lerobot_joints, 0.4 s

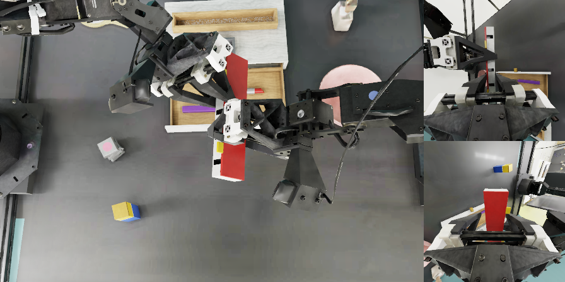R joints 1 -5 27 1 24 -88, -11 -15 196, -2 69 -72, 3 72 69, 65. L joints 21 3 20 -56 48 154, 45 0 207, -40 -65 -64, 0 70 -71, 22. Camera -164 -9 804, 23 4 -97, 3 -100 -4
{"right_j1.pos": 1.2, "right_j2.pos": -4.7, "right_j3.pos": 27.3, "right_j4.pos": 1.2, "right_j5.pos": 23.9, "right_j6.pos": -88.1, "right_grip.pos": 99, "left_j1.pos": 21.4, "left_j2.pos": 3.2, "left_j3.pos": 19.9, "left_j4.pos": -56.0, "left_j5.pos": 47.8, "left_j6.pos": 154.1, "left_grip.pos": 33}

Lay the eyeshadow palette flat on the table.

{"right_j1.pos": 1.4, "right_j2.pos": -4.9, "right_j3.pos": 27.1, "right_j4.pos": 1.2, "right_j5.pos": 23.7, "right_j6.pos": -87.8, "right_grip.pos": 95, "left_j1.pos": 21.4, "left_j2.pos": 3.2, "left_j3.pos": 19.9, "left_j4.pos": -56.0, "left_j5.pos": 47.8, "left_j6.pos": 154.1, "left_grip.pos": 12}
